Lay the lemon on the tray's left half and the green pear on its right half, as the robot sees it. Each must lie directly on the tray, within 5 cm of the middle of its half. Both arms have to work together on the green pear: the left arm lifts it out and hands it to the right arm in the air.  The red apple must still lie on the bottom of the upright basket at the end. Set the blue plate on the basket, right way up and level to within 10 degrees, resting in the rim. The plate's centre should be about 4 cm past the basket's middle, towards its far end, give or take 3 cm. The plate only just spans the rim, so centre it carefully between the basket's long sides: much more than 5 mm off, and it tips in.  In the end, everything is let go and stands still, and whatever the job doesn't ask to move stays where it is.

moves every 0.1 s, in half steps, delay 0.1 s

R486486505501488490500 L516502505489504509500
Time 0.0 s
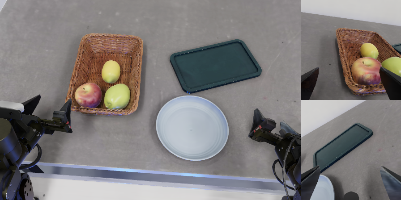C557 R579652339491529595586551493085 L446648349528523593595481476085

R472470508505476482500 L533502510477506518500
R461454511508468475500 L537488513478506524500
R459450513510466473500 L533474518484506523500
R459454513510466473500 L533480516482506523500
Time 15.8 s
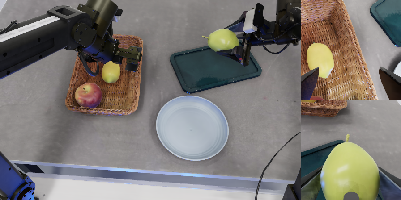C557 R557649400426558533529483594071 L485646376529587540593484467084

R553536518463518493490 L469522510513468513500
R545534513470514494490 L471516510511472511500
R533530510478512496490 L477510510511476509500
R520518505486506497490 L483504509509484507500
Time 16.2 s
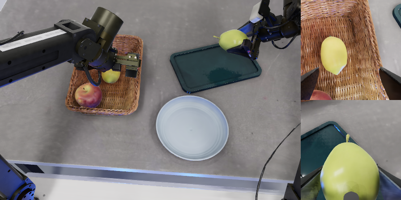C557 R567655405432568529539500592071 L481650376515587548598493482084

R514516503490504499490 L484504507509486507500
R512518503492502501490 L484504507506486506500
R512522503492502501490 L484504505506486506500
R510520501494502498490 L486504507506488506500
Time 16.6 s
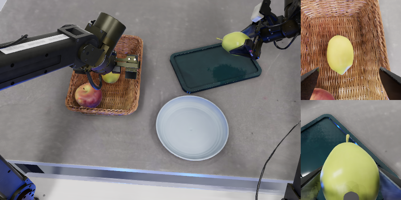C557 R570658406434570527542505591071 L479652376509586551599497489084

R508516501 L486504505506490506500
R508512503496502500490 L486504507506490506500
R510514503 L486504505504490506500
R510514501494502500490 L488502505504490506500
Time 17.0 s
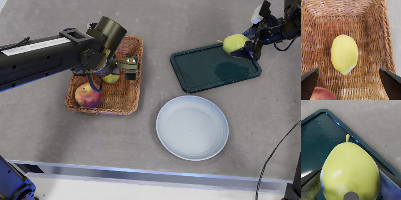C557 R571661406435572526543507590071 L478653376505585553600499493084

R506510502 L490502505504492506500
R502504500 L492500505504494504500
L492500507502496504500
L492498505
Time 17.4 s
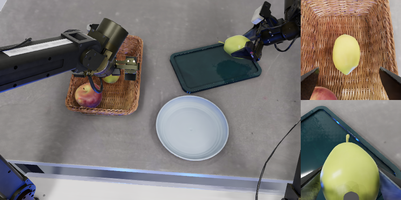C557 R572663407436572525544508589071 L477654376503584554600500495084

L492498505
L494496504
L494496506
L492496507
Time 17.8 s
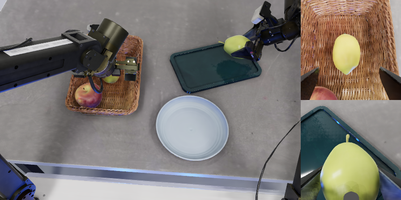C557 R572663407435572525544509589071 L477654376503585553600500495084

L494496506
L494496506
L492496507504496502500
L494494506504496502500
L494496506
L492496505
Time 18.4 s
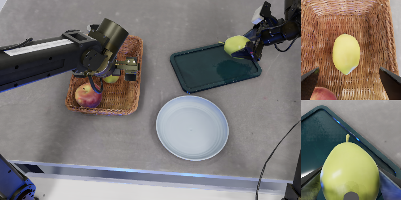C557 R572663407435572524544509589071 L477654376503585553600500495084

L492496505
R500510500 L489514521504498502489
R500522500 L487530537504500502489
R500530500 L489544543502500502492
R500532500 L495546542
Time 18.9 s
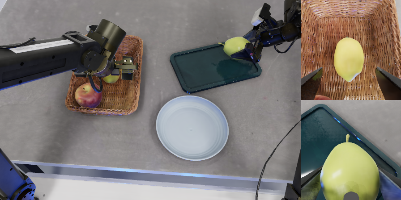C557 R572665407435572524544509589071 L476658380503584554600500495074

R500524500 L499546540502500502495
R500518500 L499544538
R500510502502500500514 L498524524504498502463
R500506500502500498514 L497504514504498502465
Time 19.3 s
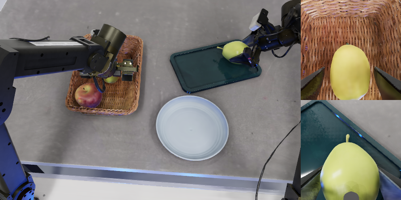C557 R572669407435572525544509589072 L476667386503585553600500495062

R500506500500500498510 L497496508504498502479
R500504500 L494498506502498502482
L494498506502498502483
L494498506502498502483
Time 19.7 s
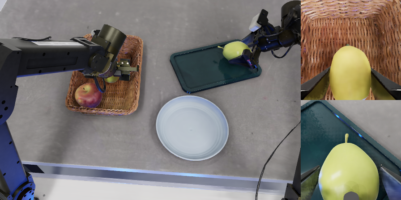C557 R572669407435572525544509589084 L476668386503585553600500495051

R500504498 L494498506
R512484493 L494470506
R525466488 L496442506
R535448486 L496418502
R539440485 L494408500
R537440483 L494416496
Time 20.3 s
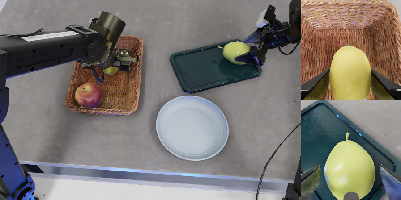C557 R577663405435572525544509589084 L476657388503584554600500495051

R533442482 L494426494
R517464487 L494458494
R505484492 L494484496
R498496496 L496498498
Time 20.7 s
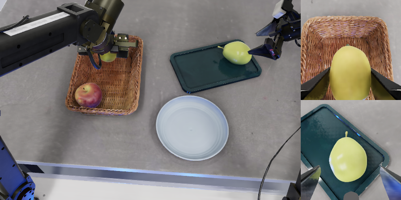C557 R582655403436572525544509589084 L476646388503584554600500494051

R498496498 L498496500
R498496498 L498496500
R498496498 L498496500
R496496498 L498496502
R496496498 L498496502
R498496498 L498496500
R498498498 L498494500
R498498498 L498494502
R498498498 L496496502
R498496498 L496496502
R483494479502502496500 L514498505504504502490
R467490460503506490500 L531500508504510500490
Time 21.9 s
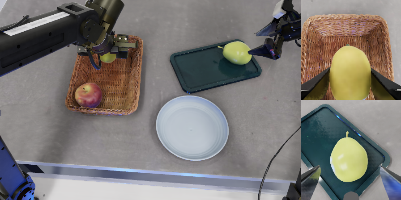C557 R582655402435572525544509589084 L476646387503584554600500494051

R457486455505508486500 L545500509504514500490
R459488455507508483500 L551500510504516500490
R463496452505510482500 L553500510504518500490
R463498454505512482500 L553500510504518498490
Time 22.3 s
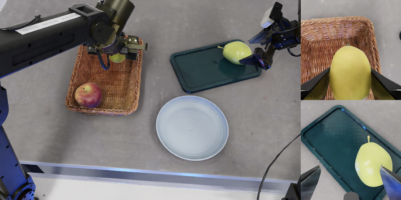C557 R573652391442576527547504588084 L484647388508584554599501485051

R461500455507512481500 L553500512504518498490
R463502454507512481500 L553502512504520498490
R463502454507512481500 L553502510504520498490
R463502454507512481500 L553500510504518500490
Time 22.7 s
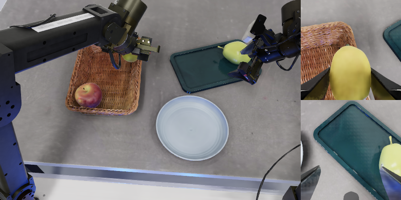C557 R564652380451581532551497586084 L494648390515583554596500473051

R463502454507512481500 L555500510504518498490
R465504456507514483500 L555502508504520498490
R465504456507514483500 L553502508504520498490
R465504454507514483500 L555502510504520498490
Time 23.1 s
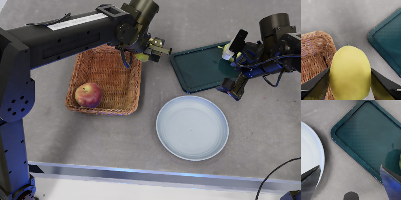C557 R555653369462585536554489584084 L503649392522582553593500462051

R463502454507514481500 L555502510504518498490
R465502454507516483500 L555504508504518500490
R465502456509516483500 L555504508504518500490
R465504456509516483500 L555504508504520498490
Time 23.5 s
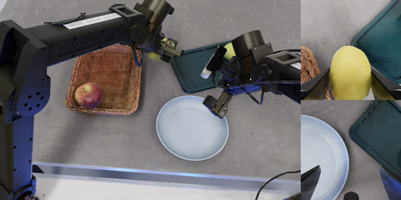C557 R547655358473588539556481581084 L513650393528581551587500451051

R463502456509516483500 L553506508504518498490
R465502454509516485500 L553508508504518498490
R467502452507516485500 L553512508502518498490
R467502452507516483500 L553514508502518498490
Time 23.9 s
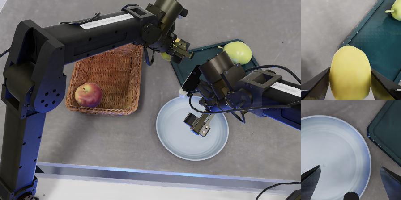C557 R537656347484589542557473578084 L522652395535580548581500442051

R467502454509516483500 L551516506502516500490
R465500454511516485500 L550518504502514500490
R463500456511516487492 L548526505502512498490
R463502456511516487492 L544530505502510498490
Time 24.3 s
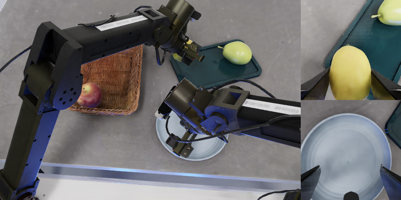C557 R529658336495590544557466575082 L531656397540580546575500434051

R483498479509514491495 L528520504502506498490
R487502483508512493479 L524516502502506498490
R481504481510512493479 L524516504
R476506476510510493489 L524522504
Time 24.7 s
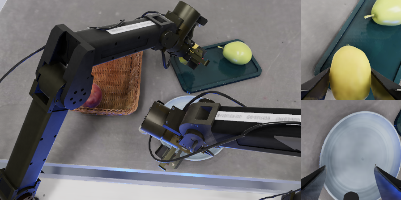C557 R524660328504589546558461571062 L536660397542579545573500432051

R489498491510508497500 L518516501
R492498497510508497469 L516510501500502500490
R490498497508506497469 L516508503
R490500495508504497482 L514512501500502500490
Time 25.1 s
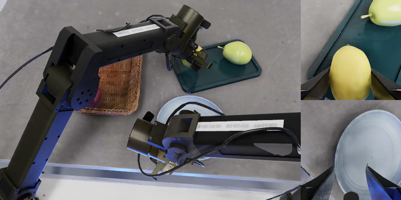C557 R521662324508588546558458569035 L539663398543579544572500431051

R492498499508504497500 L510514499
R492498501508504497500 L510512499
R494498500508506499500 L512510501502502498490
R494498500510506499500 L512508501
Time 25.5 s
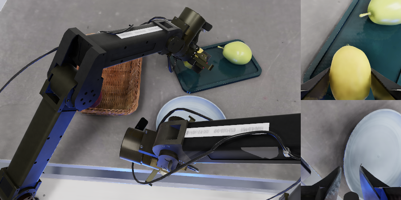C557 R519664322510588546558457569025 L540665398542579544572500430051

R494498500510504499500 L512508501
R496494504508502499500 L508510497
R499492508508502499500 L506506498
R499490510508502499500 L506502500
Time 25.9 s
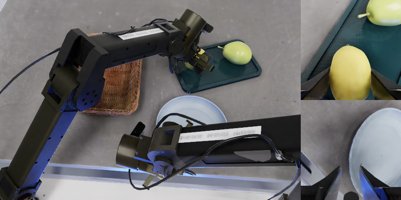C557 R518665320511588547558456568025 L541666398543579544571500430051

R501492510508502499500 L506504500
R501490510508502501500 L506502500
R501490510508502501500 L506502500
R501492510508502499500 L504502500
R503492510508502499500 L504502500
R503492510508502501500 L504502500
R501490510508502501500 L504502500
R503492510508502499500 L504502500
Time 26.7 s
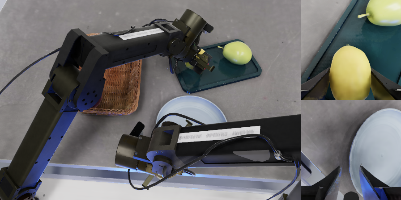C557 R518665320511588547559456568025 L541666398543579544571500430051

R503492510508502499500 L504502498
R501492510508502499500 L504500498
R501492510508502499500
R501492510508502501500
R501490510508502501500
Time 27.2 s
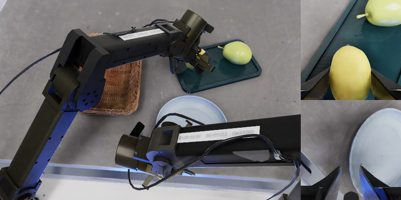C557 R518665320512588547558456568025 L542667398543579544571500430051

R501490510508502501500
R503492510508502499500
R503492510508502499500
R505510520508502499500 L500518500
R508528532508502501500 L500534500
R509536537508502501500 L500538500
R505534536508500501500 L498534500
R500518526508500501474 L498520498498502502523
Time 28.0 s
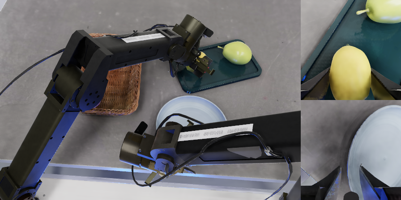C557 R519670323512587547559456567025 L542670398544578544571500430051

R499502516506500502474 L494520496496502504523
R499494512506502502488 L492518495496500504516
R503494510506502500495 L494508498
R503494510506502500495 L494504500
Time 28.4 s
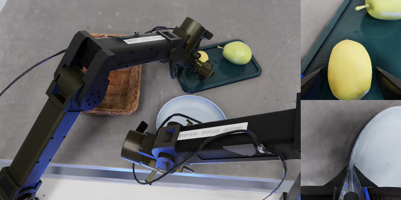C557 R519673325511587547559456568005 L542672398544578544571500429073

R501494510506502500495 L494504500
R501494510506502500495 L494504500
R497472510506502500495 L484476495
R493452511506502500495 L473448492
R491432513508502499495 L465418490
R491422511510502499495 L461406491
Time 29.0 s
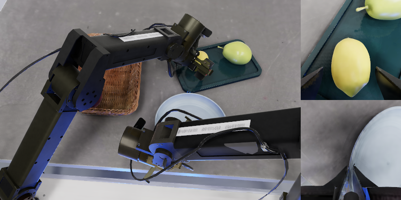C557 R518668325511588546559457568005 L540667397544579544571500429073

R493424511508502499495 L461420487
R495430510508502497495 L463432487
R501456510508502497495 L475460492
R505478510508502497495 L488482497
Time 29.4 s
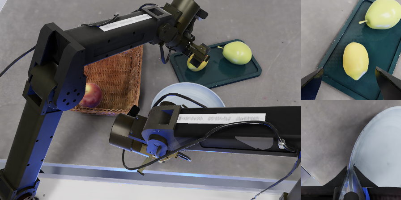C557 R515657325511588546559457568005 L535652395544578544571500430073

R505490512510502499495 L492498499
R503488512510502499495 L494500498
R503488512510502499495 L494498500
R503488512510502499495 L494498500
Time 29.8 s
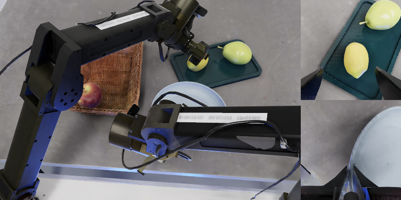C557 R515656325511588546559457569005 L534651395544579544571500429073

R503488512510502499495 L494498500
R503488512510502499495 L494498500
R503488512510502499495 L494498500
R503488514510502499495 L494498500
R503488514510502501495 L494498500
R501490512508502501495 L496498500
R503492510508502499495
R503494510506502500495
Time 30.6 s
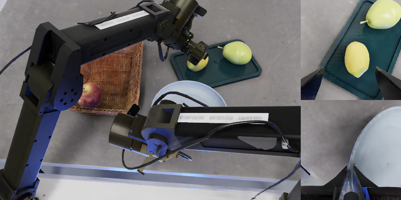C557 R515656325511588547559456568005 L534651395544579543571500430073

R503492510506502500495
R503494510506502500495
R503494510506502500495
R503494510506502500495
R503494510506502500495
R503492510506502500495
R501494508506502500495
R500496506
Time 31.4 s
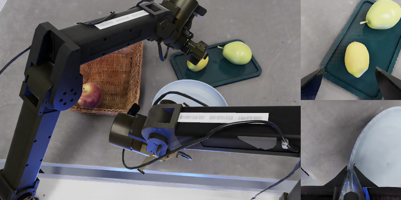C557 R515655326512587548559455567005 L534650395544579544571500429073

R500496504
R500496504
R500496504
R500496504
R500496504
R500496504
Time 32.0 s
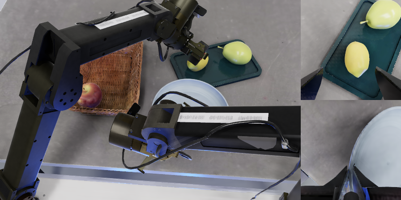C557 R515655326512587549559455566005 L534650395544579544571500430073

hold
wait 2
R496496504500496500495 L480484499
R495492508500492500495 L462468497500502500500
R491492511500488500495 L450456498502502498500
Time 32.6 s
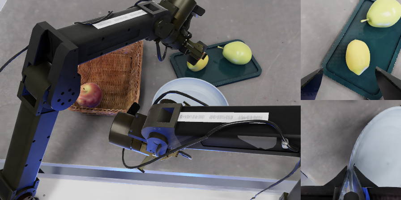C557 R515655327512586549559454567005 L531649395543579543571500430073

R491492511500488500495 L448454496
R489492511500488500495 L447458494502504498500
R489492511500488500495 L447460494
R489492511498488502495 L445462492500506498500
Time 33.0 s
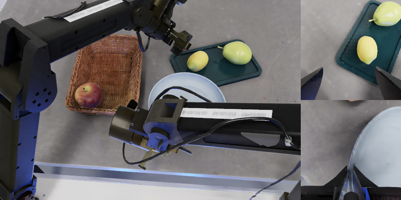C557 R514653329509586550554453570005 L520640394545578544571500429073

R489492511498488502495 L443464492500506498500
R487492509498488502495 L441470492502506498500
R485494509498486502495 L439474492502506496500
R483494513496484502495 L439478490502508496500
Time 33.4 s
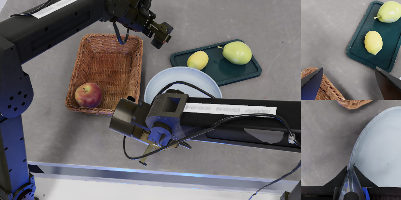C557 R513652332506586551549453573005 L508633394547577544569499428073

R481494515496484502495 L437478492504508496500
R475492522496478502495 L437482490504508496500
R472494526496474502495 L437482492504508496500
R462494537496466502495 L437486492504510494505
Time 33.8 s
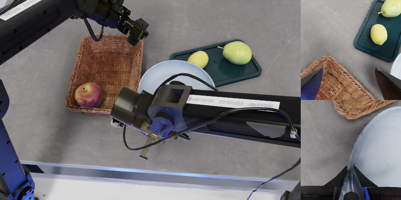C557 R511650336501586551541453579005 L495629392550574544567499426073

R457496545496458500495 L437488490504510494505
R451496552496454502495 L437488490504510494500
R449496552496452502495 L439488490504510494500
R447494552496452502495 L437490488504510494500
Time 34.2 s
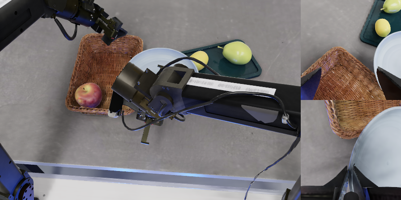C557 R505649345491587548521455587005 L481626391555572544564498423077

R447494550496452502495 L437494488504512496500
R447496550496450504495 L437494488504512496500
R447496550496450504495 L439494488504512494500
R445496550496450504495 L439492488504512494505
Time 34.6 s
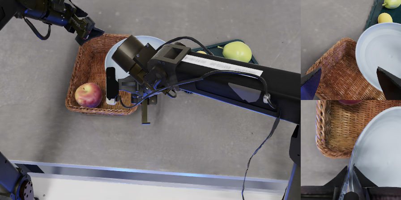C557 R497648356479588542496456590005 L468625390558569543561498420077

R445496548496450504495 L439492488504512494505
R464500525496466504495 L465494490504508494500
R467502518496470504495 L471492492504508494500
R461500523496470504495 L469492492504508494500
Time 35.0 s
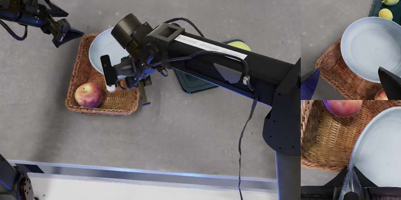C557 R491648365471589536476457587005 L457624389562566542557498418082

R462502529496470504495 L463492493502506496500
R475504514496478504495 L482494495502506496500
R476508506494484504495 L488494495502506496500
R474510506494488506495 L486494495502506496500
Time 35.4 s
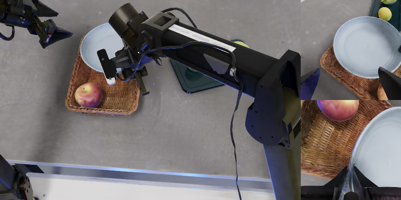C557 R488648371468589532465457583005 L450624388564565541556498417082

R474512508496490506495 L484494497500506496500
R478510506496490506495 L488496497500504496500
R478508506497490508495 L490496497
R478508506495492508495 L490496497500504496500
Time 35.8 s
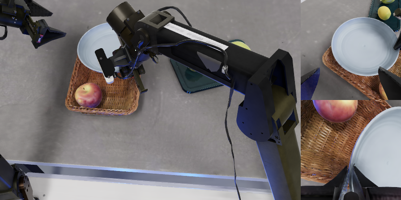C557 R486650373467589530462458582005 L447623388565564541554498416082

R478508506497492508495 L490496497502504496500
R478506502496492506495 L494496496500504496500
R480502499496492506495 L500496498
R484502495497494508495 L504496498
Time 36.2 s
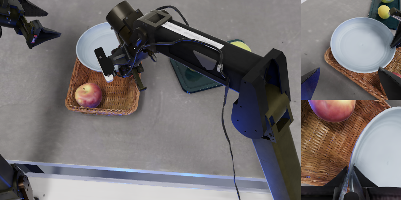C557 R485651375467589530461458582005 L444623388566564541554499416082

R485502493495494508495 L504496498
R485502493497494508495 L504496500
R486498495497496508495 L504496500
R484498495496496506495 L506496500
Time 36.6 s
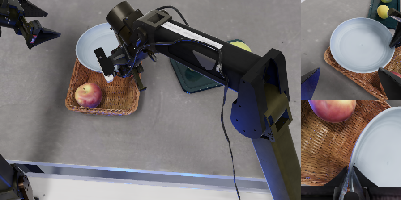C557 R485652375467590529460458582005 L444623387566564540553498415082

R484498495496496506495 L506494500
R486500495496496506495 L506496500
R485502493496496506495 L506496500
R485502493496496506495 L506496500
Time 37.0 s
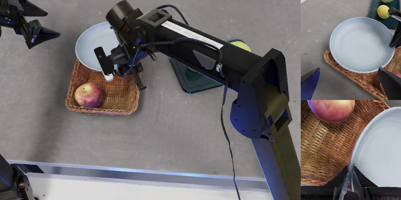C557 R485651375466589529460458582005 L444623388566564540553498415082

R485502493496496506495 L506496500
R485502493496496506495 L506496500
R485502493496496506495 L506496500
R485502493496496506495 L504498498
R488502495496496506495
R490502497498496504495
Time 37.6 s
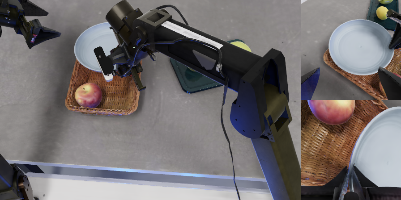C557 R484651375465589528460458582005 L444623388567563540553498415082

R494502498
R496502498
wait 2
R498516494
R497532490
